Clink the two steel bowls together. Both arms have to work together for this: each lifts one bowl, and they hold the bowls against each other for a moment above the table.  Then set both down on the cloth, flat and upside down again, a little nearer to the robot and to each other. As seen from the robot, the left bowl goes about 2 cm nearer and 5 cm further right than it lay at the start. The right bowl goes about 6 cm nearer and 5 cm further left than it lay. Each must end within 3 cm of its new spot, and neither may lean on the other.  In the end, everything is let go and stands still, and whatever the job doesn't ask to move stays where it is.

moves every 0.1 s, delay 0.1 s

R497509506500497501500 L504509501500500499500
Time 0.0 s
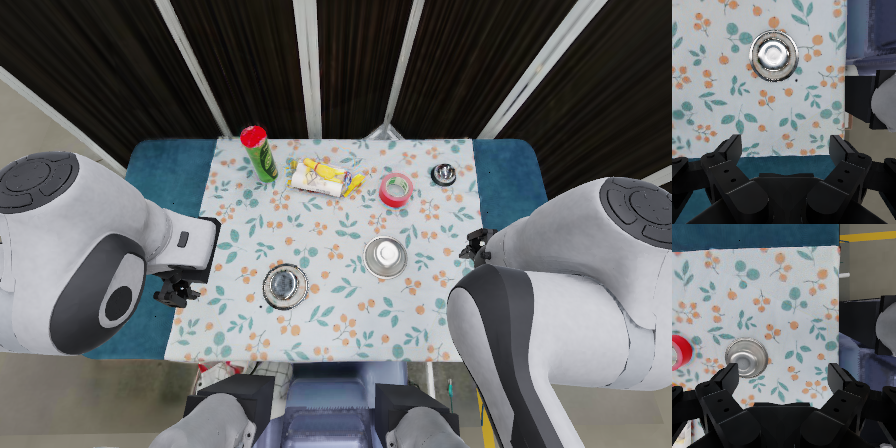C570 R562636272500600500492500400085e553551154 L439638279501600497492497400085e429551162

R493519512500495502500 L508518501500499498500
R490529518499493503500 L512528502500498497500
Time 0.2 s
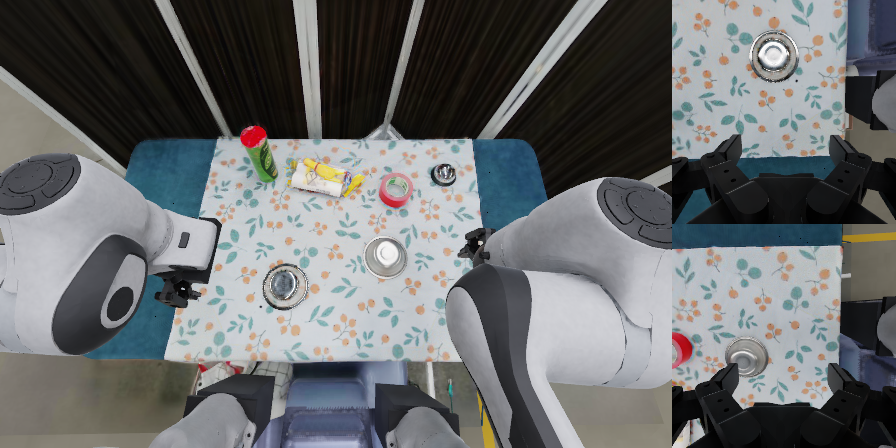C570 R561638273500600500495500400085e553550156 L440640279502600497492498400085e429551163

R490530520499492503500 L513529503500498497500
R491527520499493504500 L513527503501499497500
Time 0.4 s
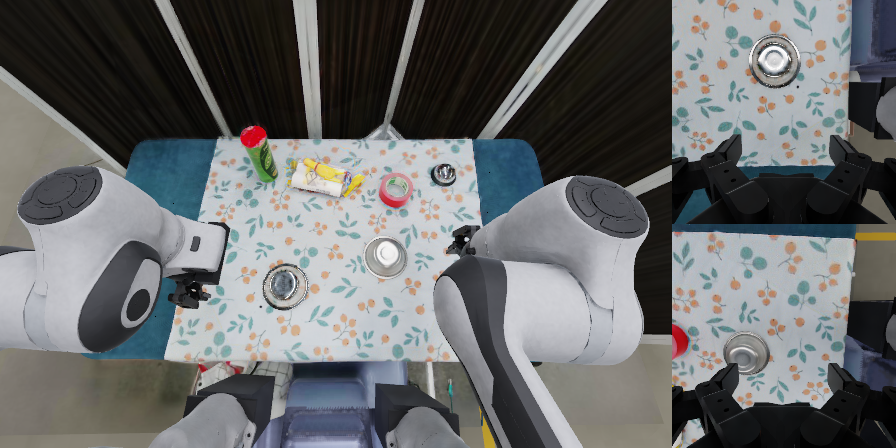C570 R559644277498600499501499400085e555548162 L442646279504600497493498400085e429550165

R490527519500493504500 L513527503501499497500
R490528519500492503500 L513528503500498496500
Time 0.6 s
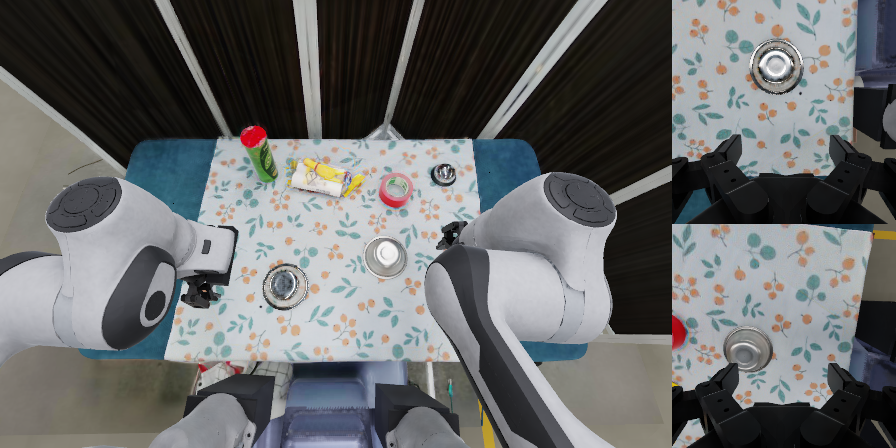C570 R557650281495600498506499400085e556546169 L444652279506600498494498400085e428549168

R490528519499492503500 L513528503500498496500
R490528520499493503500 L513528503500499497500
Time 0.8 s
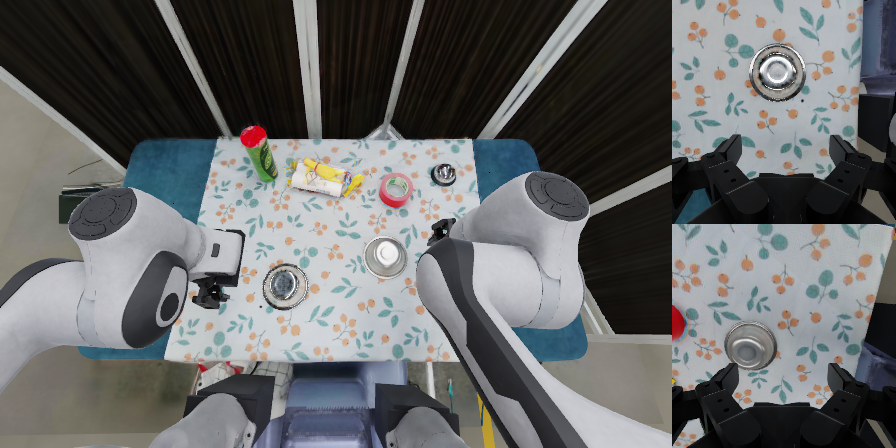C570 R555656284493600498512499401085e557544177 L447658280509600498496498400085e428548171

R490527521500493504500 L513527502501499497500
R490528519500492503500 L513528503501499497500
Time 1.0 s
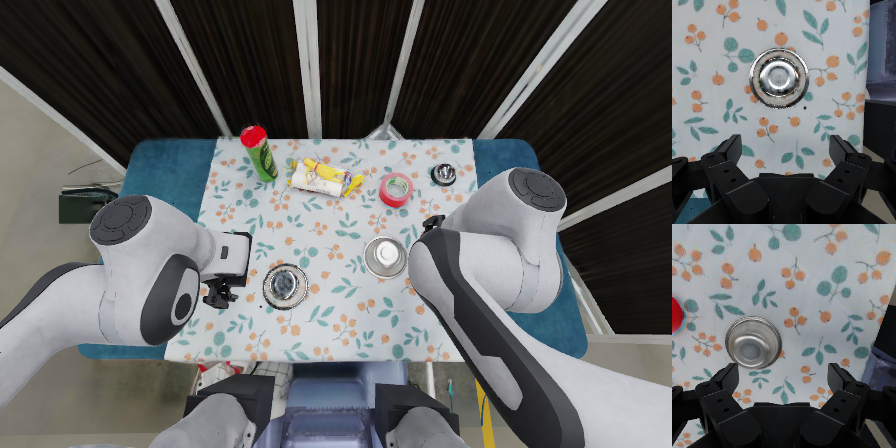C570 R553662288491600497517499402085e557544185 L450663280511599498496499400085e428547176

R490528518499492503500 L513528503501499496500
R490528520499492503500 L513528503500499496500
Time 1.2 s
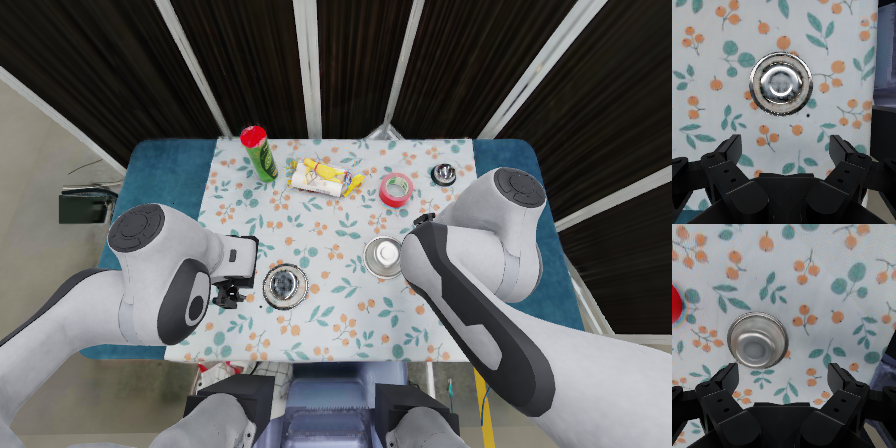C570 R551668292489599496523499403085e557544193 L452669280513599499497499400085e429545181

R490528520499493504500 L512527503500499496500
R494516512500496502500 L507516502
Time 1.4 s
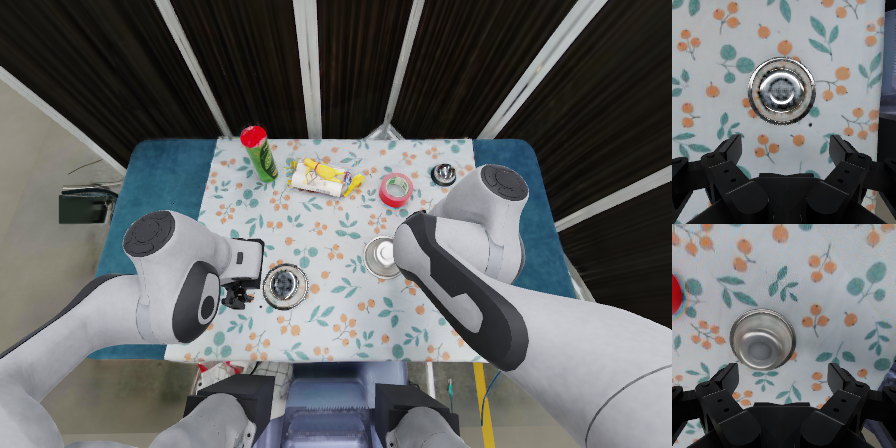C570 R549674296487599495529499404085e556545201 L455675281515599499498499400085e429544186

R495512510500496502500 L507513502500499498500
R494512509500495502500 L507513502
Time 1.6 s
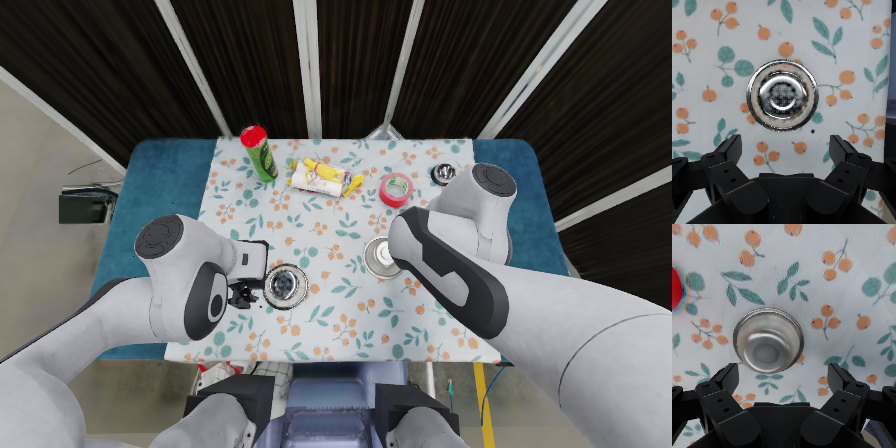C570 R548677298486599494532499405085e556546207 L456678281517599499499499400085e430544191

R494518512499496502500 L508518501500499498500
R496517511500497501500 L506515501
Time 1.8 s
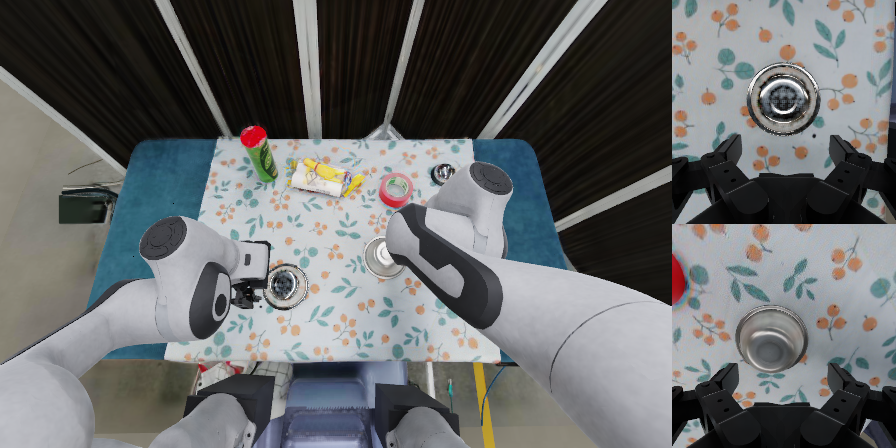C570 R547680300485599494535499406085e556546210 L457681281518598499500499400085e430544194

R496509508500497501500 L505509501
R495506505 L504507501500500499500
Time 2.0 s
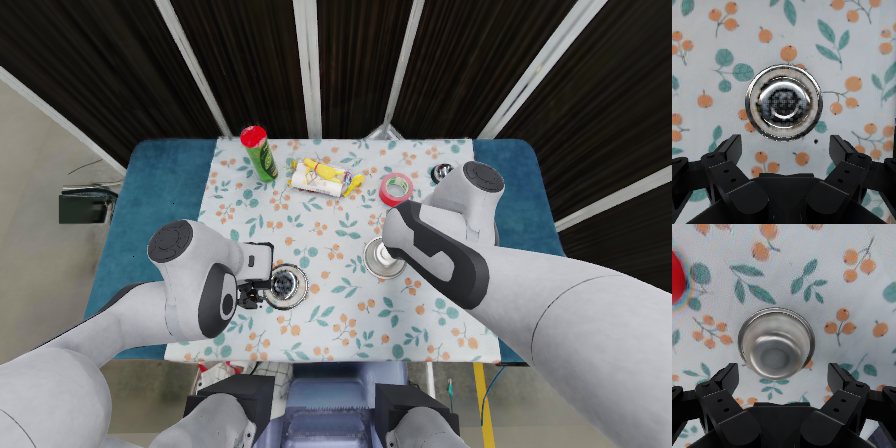C570 R547683302484599493537500407085e555548214 L458684281519598499500499400085e431544198

R497505503 L503506501
R498506503500499501500 L502505502
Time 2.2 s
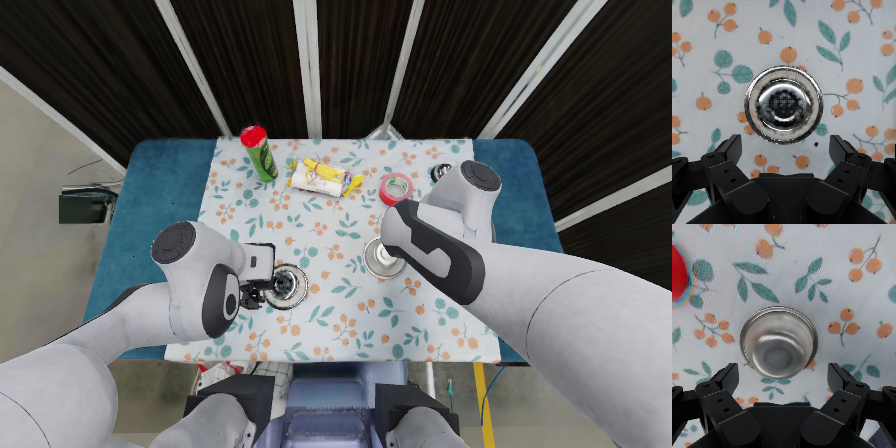C570 R546684303484598493538499408085e555548216 L459685281519598499500499400085e431544199

R498505504500498501500 L502505501501500499500
R497506505 L503507501
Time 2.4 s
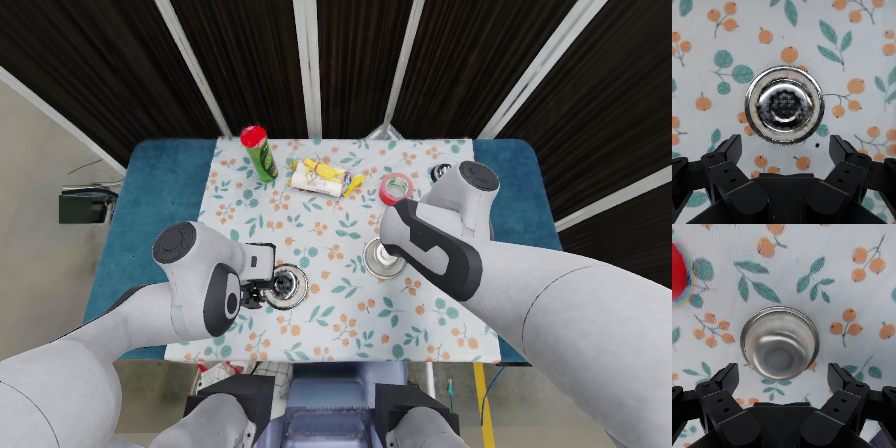C570 R546685303484598493539500408085e555549217 L459686282519598500500500400085e432544200

R497507505499498501500 L503508500
R497506504 L503506501500500499500
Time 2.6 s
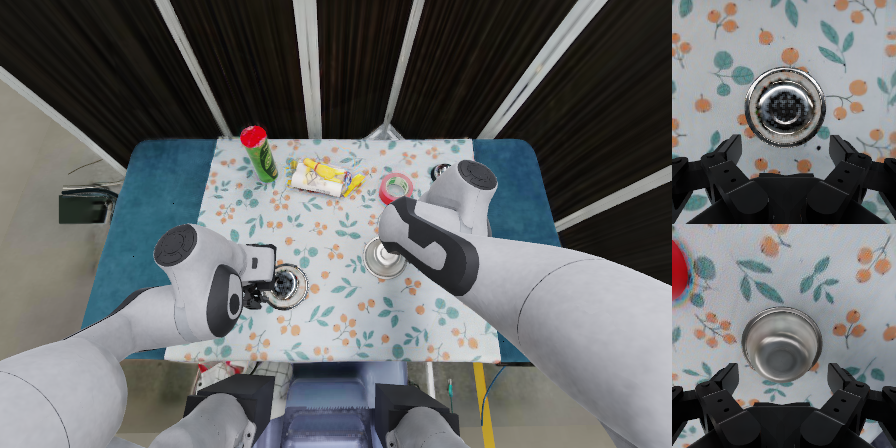C570 R545686304484598492540500408085e555549218 L460687282520598500500500400085e432544202

R499504502 L502503501
hold
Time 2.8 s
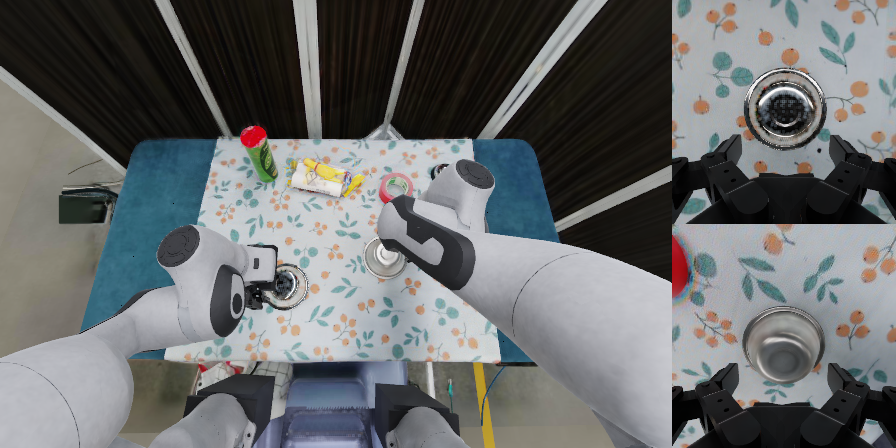C570 R545687305483598492541500409085e554550220 L460688282520598500500500400085e433544203

hold
hold
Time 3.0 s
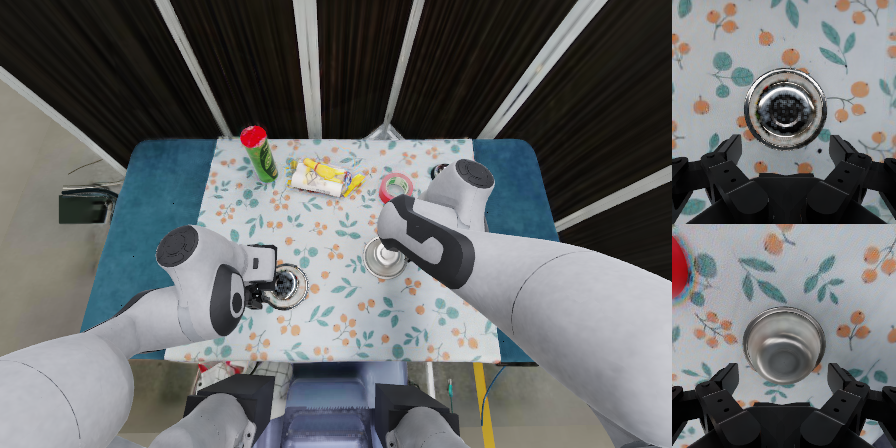C570 R545687305483598492541500409085e554550220 L460688282521598500500500400085e433544203

hold
R503511502 L498512500
R506522503 L496523500
R507530503 L496530501
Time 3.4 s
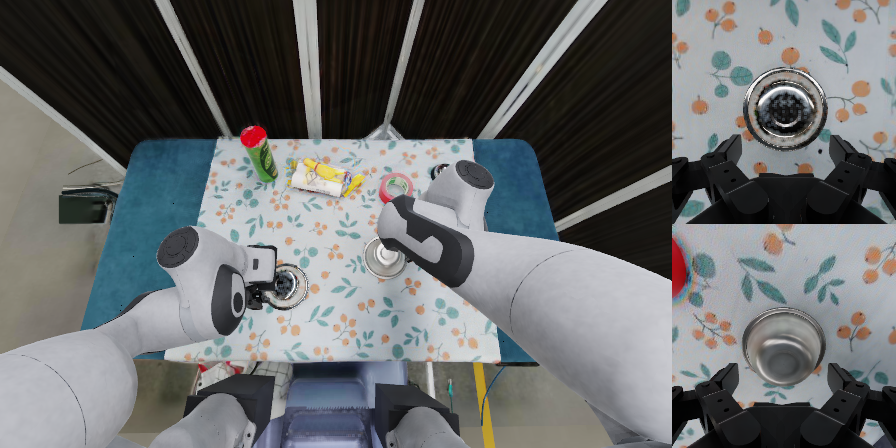C570 R545690305483598492541499409085e554551222 L460691281521598500500500400085e434544206

R504526503 L499525502
R501518503 L500518502
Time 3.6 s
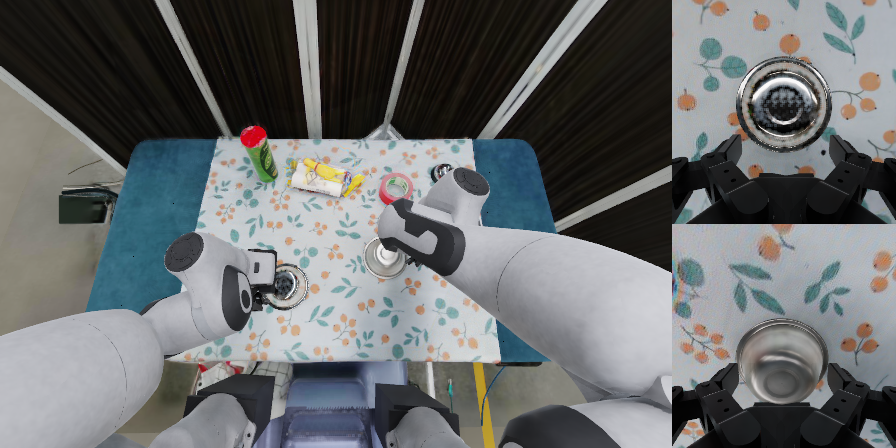C570 R547696305483598491541499409085e554553227 L459697281520598500500500400085e437545213

R501511502 L499511501
R501510501 L500510501
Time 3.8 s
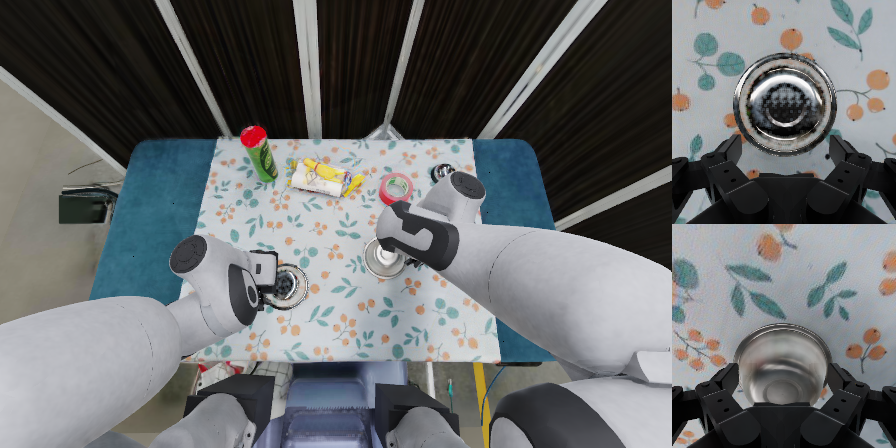C570 R547700305483598492541499409085e554554229 L458701281521598500500500400085e439546218

R500509501 L502509501
R499510501 L502510500
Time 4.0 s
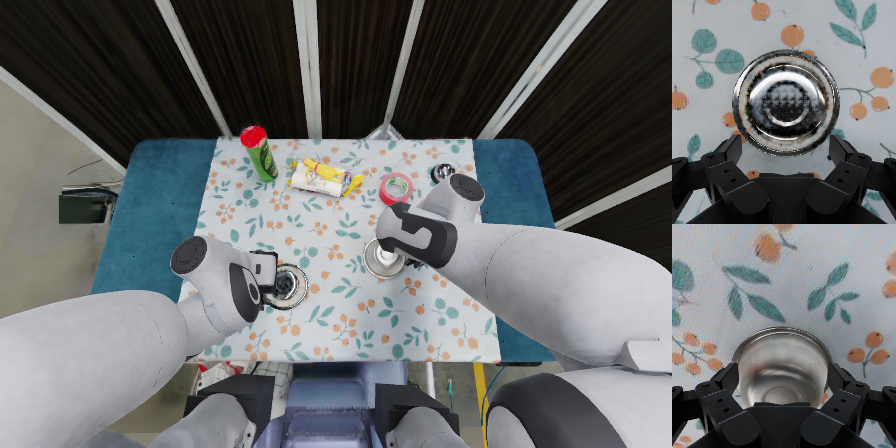C570 R548701305483598492541499409085e554555231 L458702282521598500500500400085e440547220

R500507501 L501507501
R498505501 L503504501
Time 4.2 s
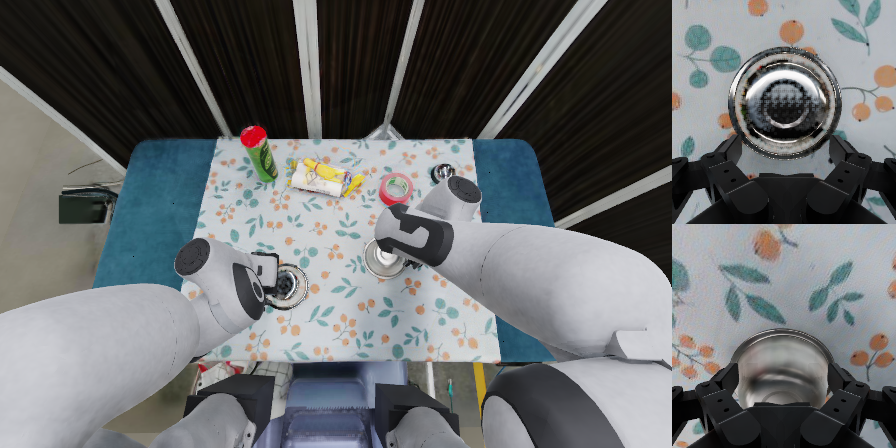C570 R547703305483598492541499409085e554556232 L459704282521598500500500400085e441548223

R496504500 L505504500
R494503499 L507503500
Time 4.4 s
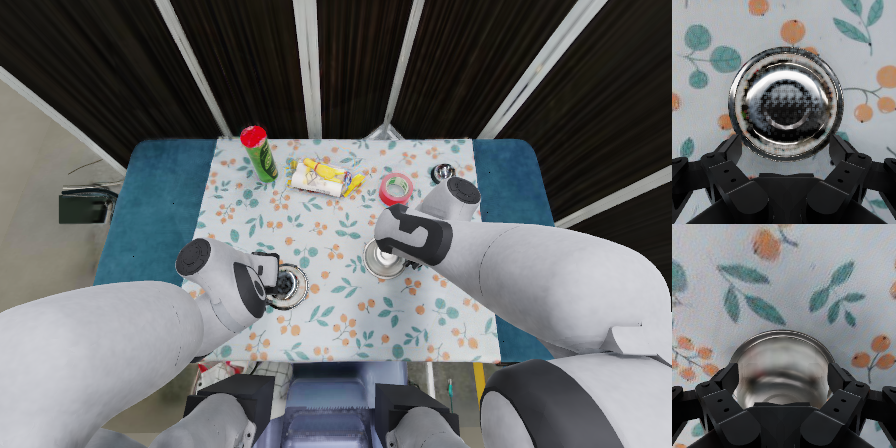C570 R547704305483598492541499409085e554557233 L459705282521598500500500400085e442549224

R494502498 L508501501
R497500498 L505500501
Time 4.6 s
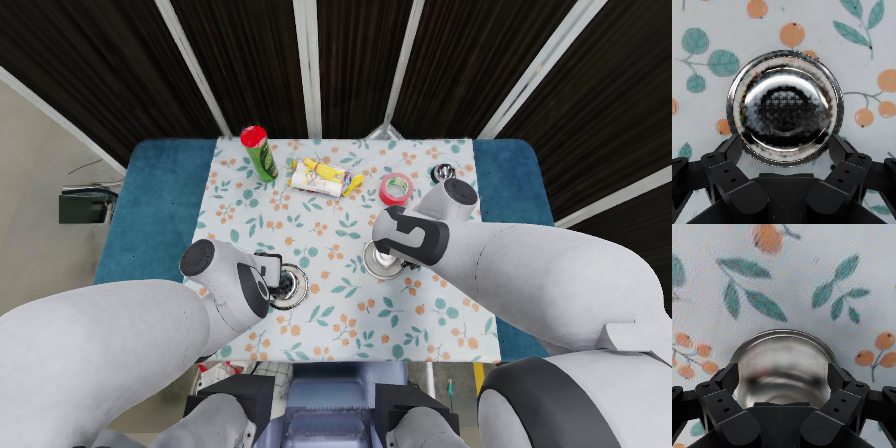C570 R546705305483598492541499409085e554557233 L460706282521598500500500400085e443549224

hold
hold
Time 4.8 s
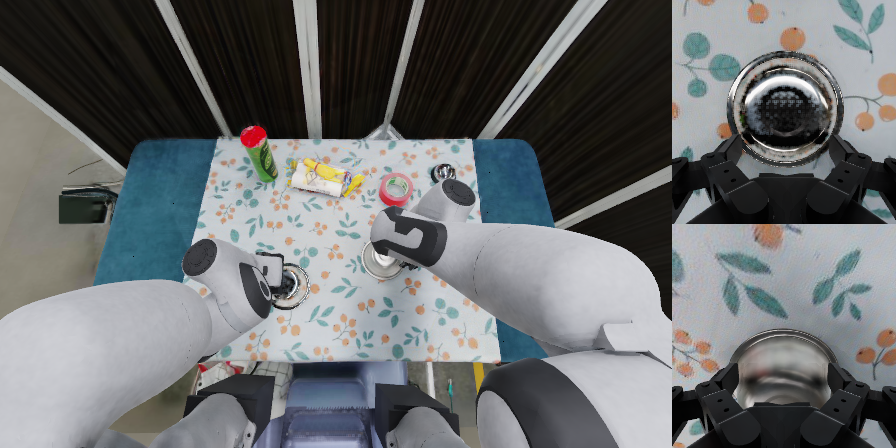C570 R545705305483598492541499409085e554557233 L461706282521598500500500400085e443549224

hold
R500499500501500500492 L500500500499499500492
R500500500501500500492 L500500500499499500492
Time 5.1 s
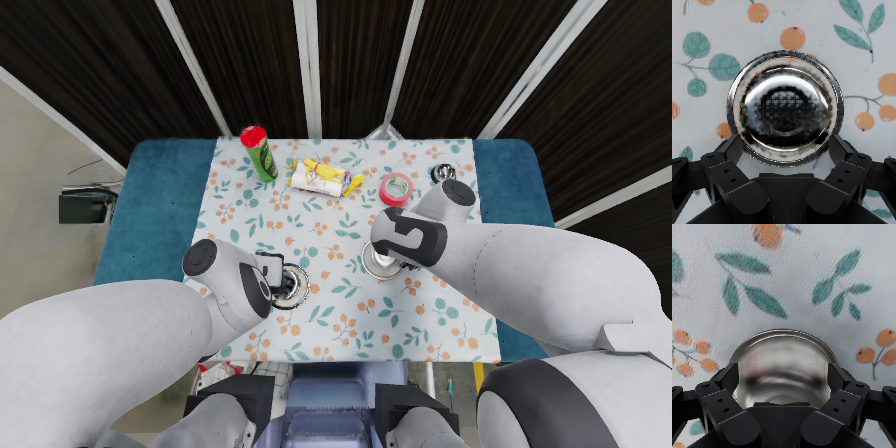C570 R545705305483598492541500409083e554557233 L461706282521598500501500400084e443549224

R500501499500500500495 L500500500500500500494
hold
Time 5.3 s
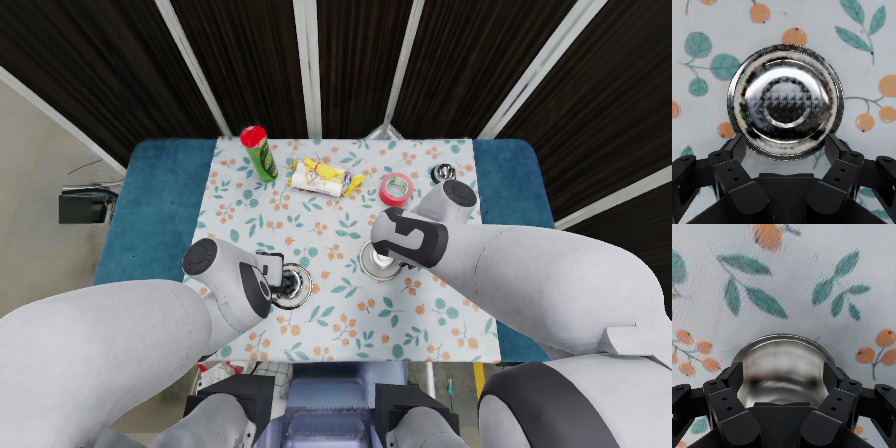C570 R545705305483598492541500409077e554556233 L461705282521598500501500400077e443549224

hold
hold
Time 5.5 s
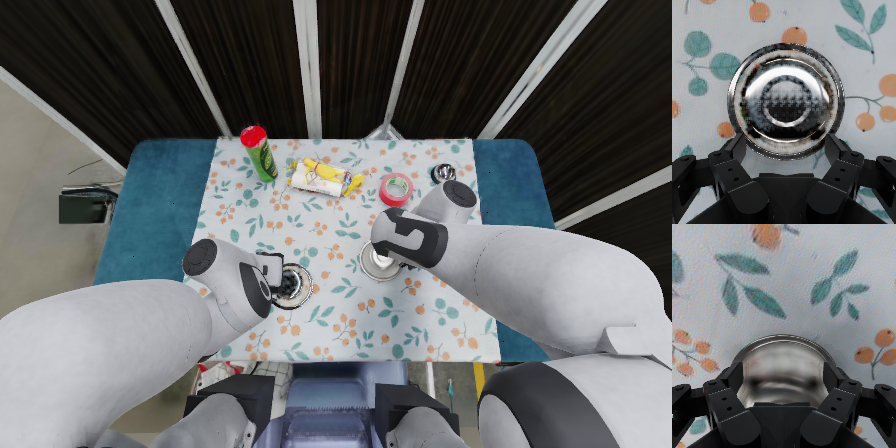C570 R545705304483598492541500409077e554556233 L461706282521598500501500400077e443549224

hold
hold
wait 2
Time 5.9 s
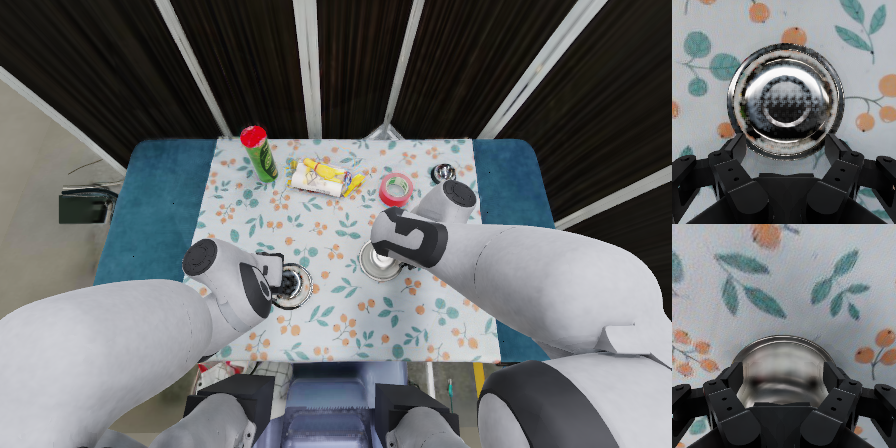C570 R545705304483598492541500409077e554557233 L461706282521598500501500400077e443549224

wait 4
R498499502500494500508 L502500501500506500508
R496500503500487500508 L505500503500513500508
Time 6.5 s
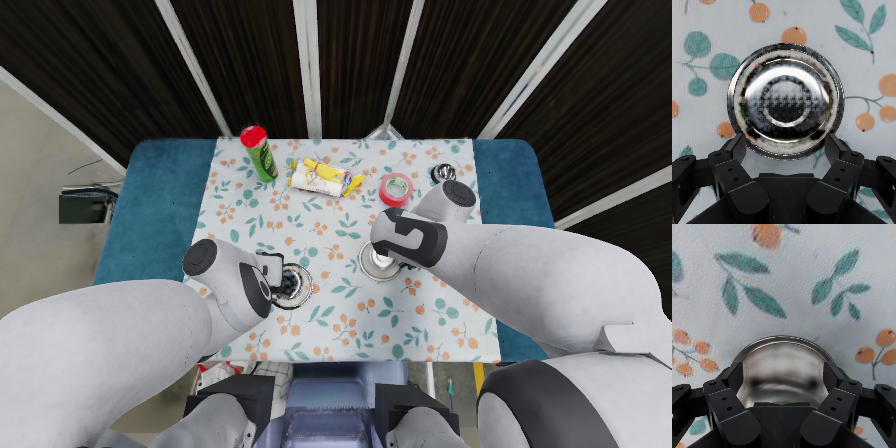C570 R545705305483598492543500410078e554557233 L461706282521598500499500400078e443549224

R495500503500487500505 L505500505499513500506
R496501502500488500500 L503501505499512500500
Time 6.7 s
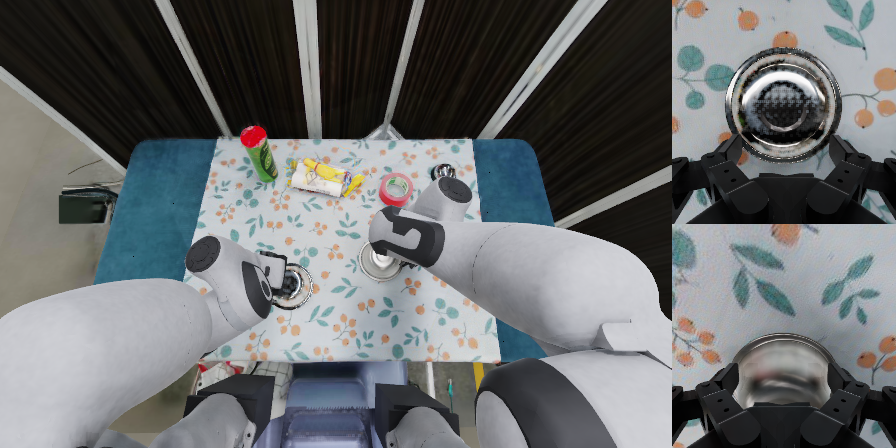C570 R544705305484598490551500414085e553557233 L463705282521598498489501401085e443549225

R496500498500493500500 L503501502499507500500
R494499497 L506501500
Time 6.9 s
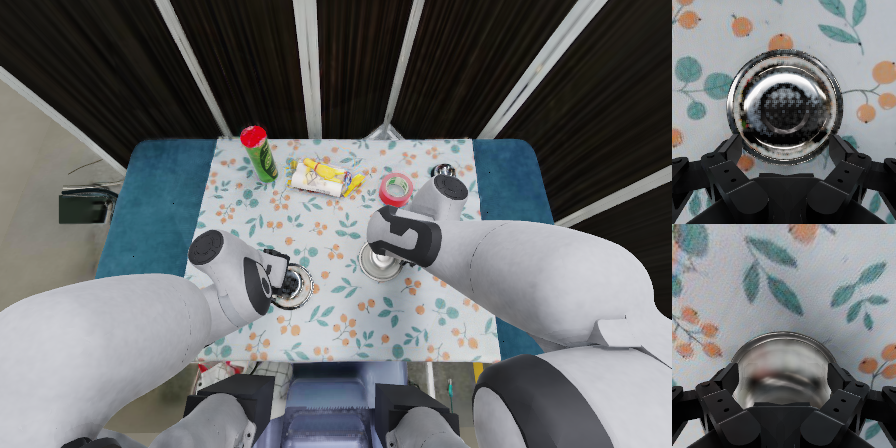C570 R543705305485598489558500418085e553557234 L463705283521598496481500402085e443549225

R496500497 L505501499
R499499498 L503501499
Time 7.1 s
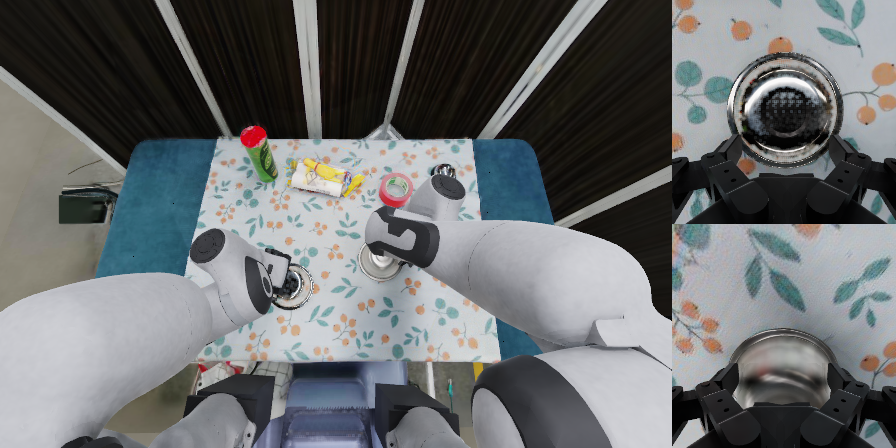C570 R542705305485598489558500419085e553557234 L464705283521598496481500402085e443549225

hold
hold
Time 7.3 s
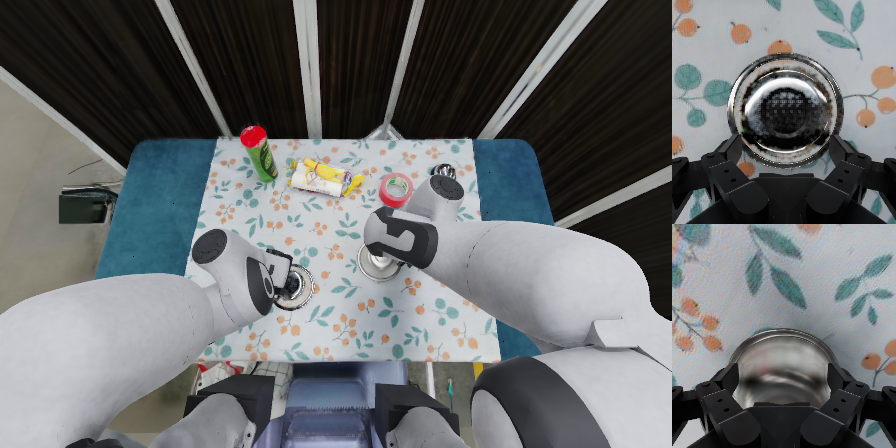C570 R542705305485598489558500419085e553557234 L465705283521598496481500402085e443549225

hold
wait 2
R500500499500500500492 L500501501500500501492
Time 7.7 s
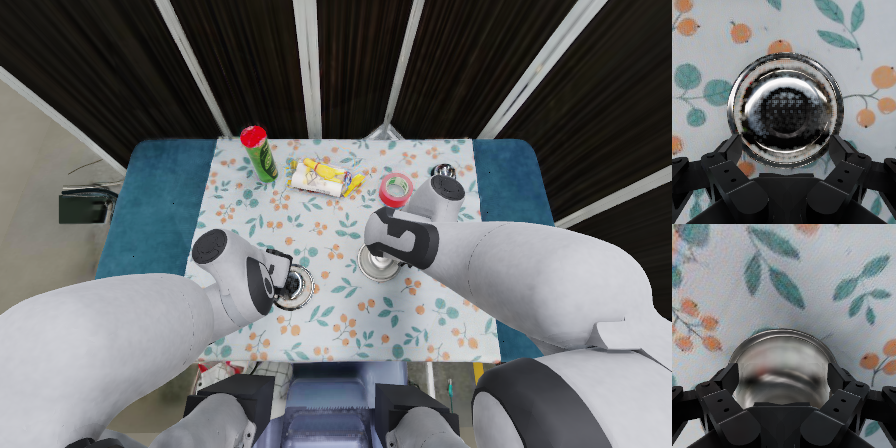C570 R542705305485598489558500419085e553557234 L465705283521598496481500402085e443549225

R500500500500500500492 L500501501500500501492
R500500500500500500495 L500501500500500500493
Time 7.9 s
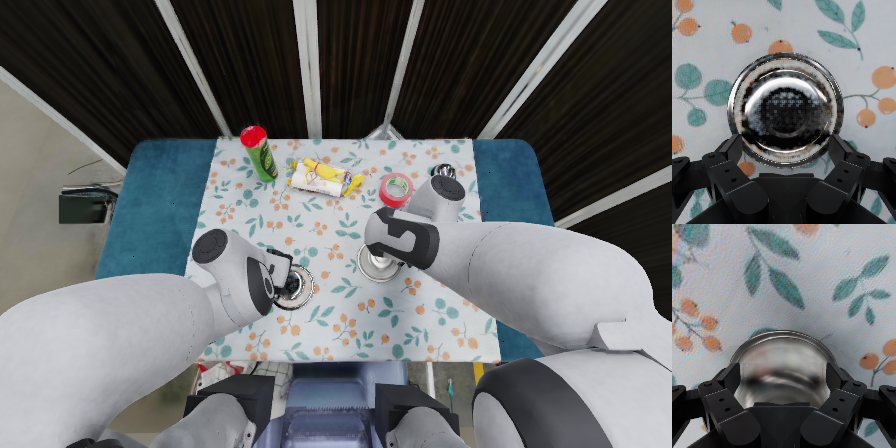C570 R542705305485598489558500419081e553557233 L465705283521598496481500402083e443549225

R500501500 L499501500500500500494
L499501500500500500494
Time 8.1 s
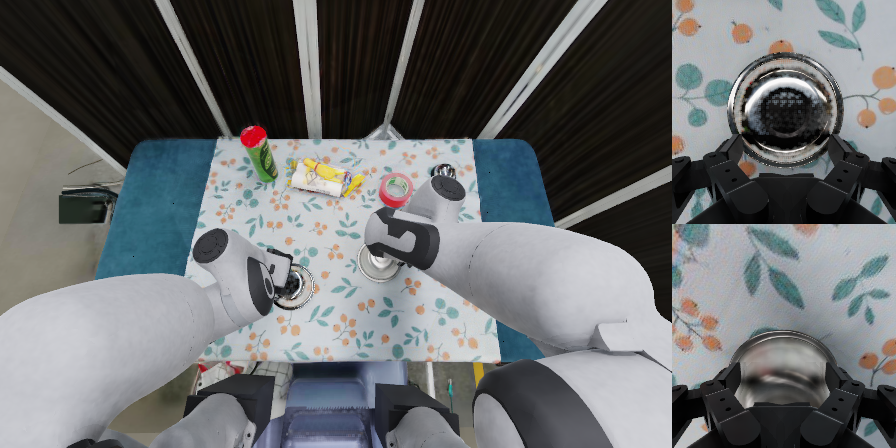C570 R542705305485598489558500419080e553557233 L465705283520598496481500402083e443549225

hold
hold
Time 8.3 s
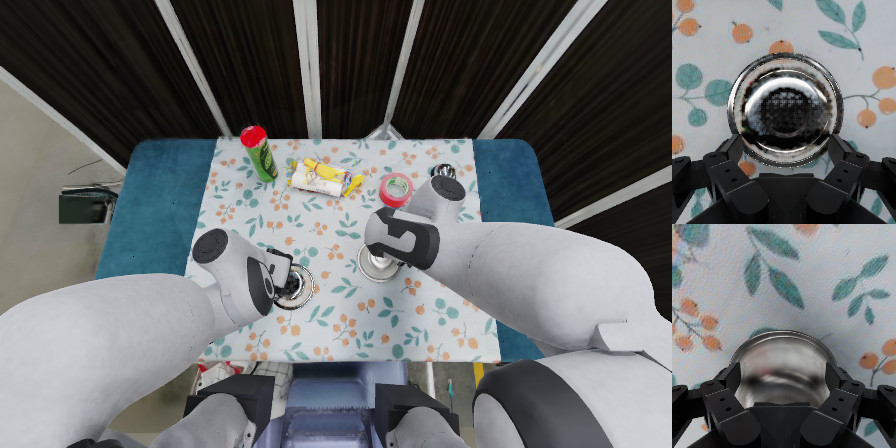C570 R542705305485598489558500419080e553557233 L465705283521598496481500402083e443549225

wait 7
R499500500500500500489 L500501500500500500486
L500500500
R500500500
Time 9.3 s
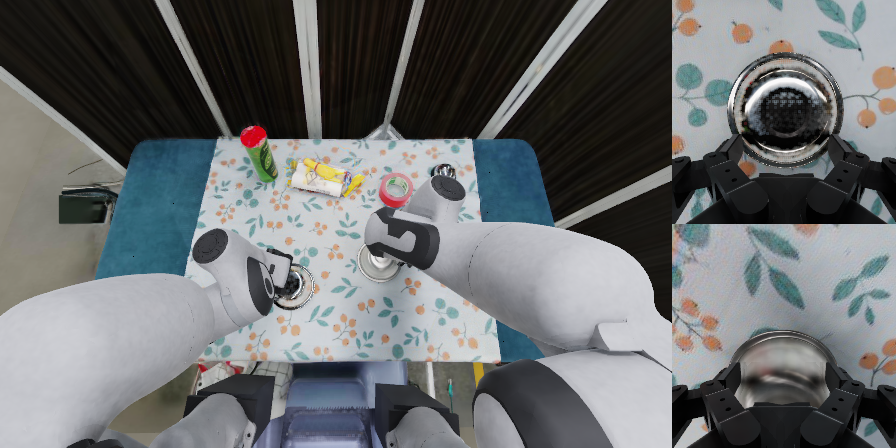C570 R542705305485598489558500419080e553557233 L465705283521598496481500402083e443549225

R500499500 L500499500
hold
R500498500 L500499500
R500498500 L500498500
R500497500 L500498500
R500497500 L500497499
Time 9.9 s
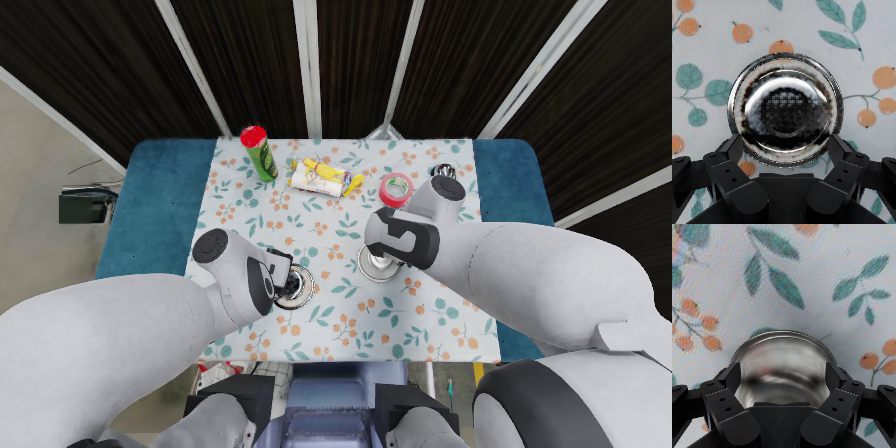C570 R542705305485598489558500419080e553557233 L465705283520598496481500402083e443549225

R499496499 L500497499
R500496499 L500496499
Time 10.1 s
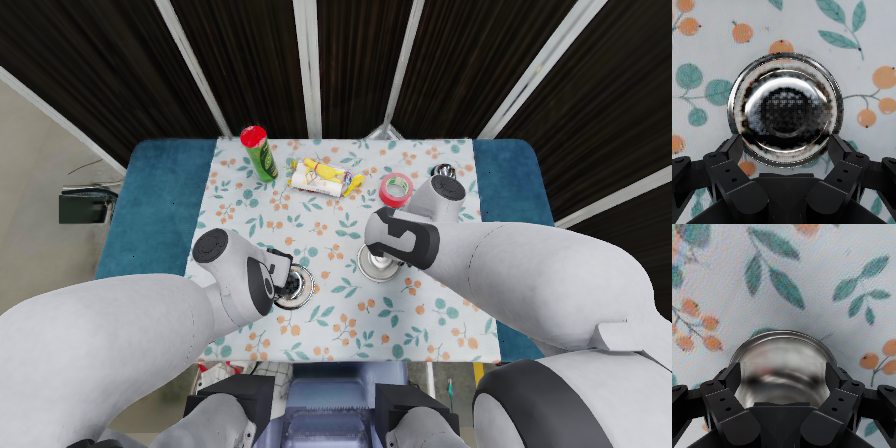C570 R542705305485598489558500419080e553557233 L465705283520598496481500402083e443549225

R500495499 L500496500
R500495499 L501496500
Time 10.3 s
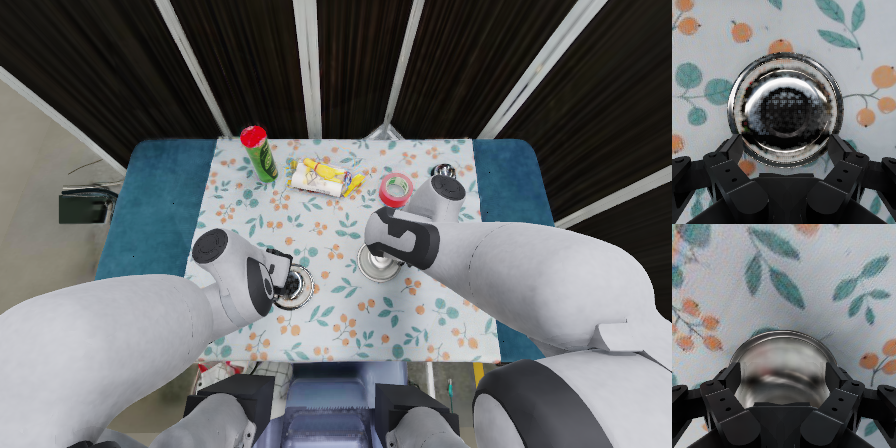C570 R542704305485598489558500419080e553557233 L465705283520598496481500402083e443549225

R500495499 L501496499
R500495499 L501495499
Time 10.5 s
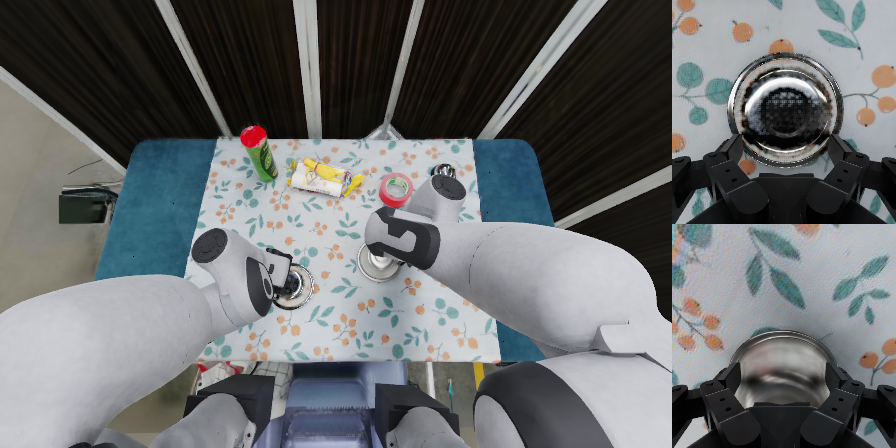C570 R542704305485598489558500419080e553557233 L464705283520598496481500402083e443549225

R500495499 L501495499
R500495499 L501496500
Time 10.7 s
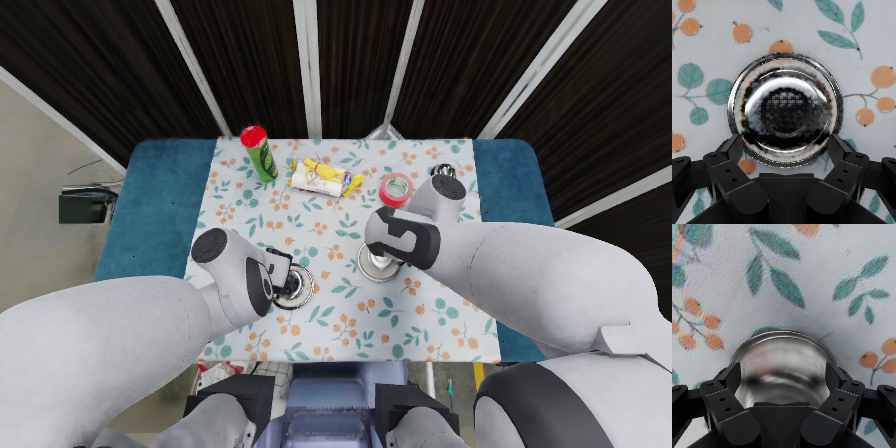C570 R542704305485598489558500419080e553557233 L465704283520598496481500402083e443549224

R500496499 L501497500
R500497499 L501498500
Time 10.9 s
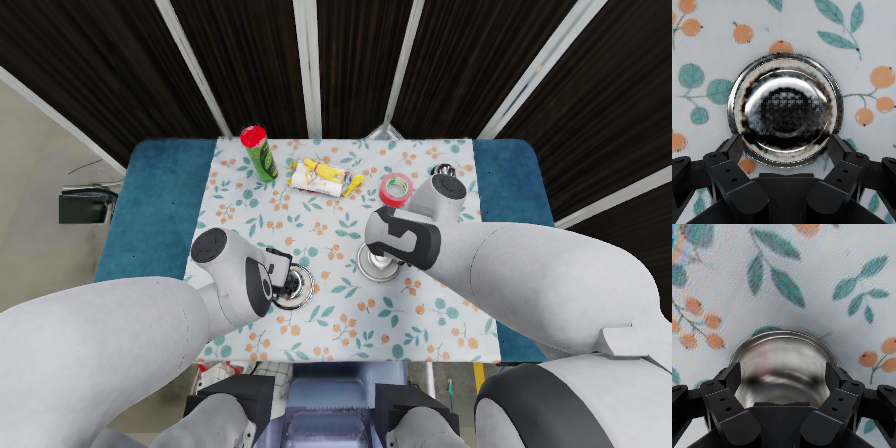C570 R542703305484598489558500419080e553556233 L464704283520598496481500402083e443549224

R500498499 L501498499
L501497499
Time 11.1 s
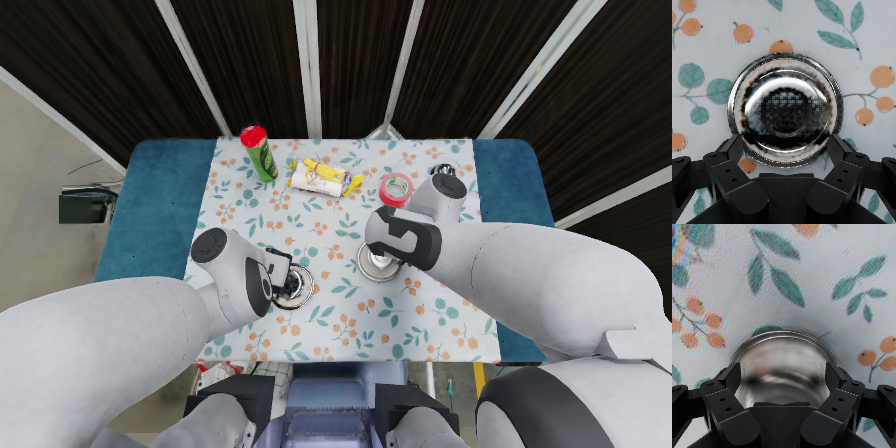C570 R542703305485598489558500419080e553556232 L464704283520598496481500402083e443549224

L501497500
L502497500
L502498500
L501498500
L501498500
L501498500
L501498500
L501498500
R500496499 L502494500
R499492498 L502492500
